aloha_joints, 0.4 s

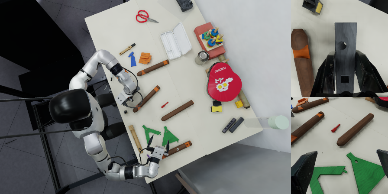R joints -6 -53 -18 7 31 15 70, 293 -250 121, 59 71 -37, 77 -64 1, 83. L joints -92 50 -96 -13 -13 -3 -67, 206 47 55, -24 -11 -96, -39 92 -1, 24. Camera 240 -160 1040, 7 17 -98, 93 -37 0
[-1.609, 0.878, -1.683, -0.223, -0.219, -0.045, -1.163, 0.29, -0.108, -0.931, -0.313, 0.123, 0.539, 0.264, 1.213, 1.00]

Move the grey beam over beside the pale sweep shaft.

[-1.600, 1.033, -1.651, -0.281, -0.302, 0.152, -1.067, 0.13, -0.108, -0.931, -0.313, 0.123, 0.538, 0.264, 1.213, 1.00]
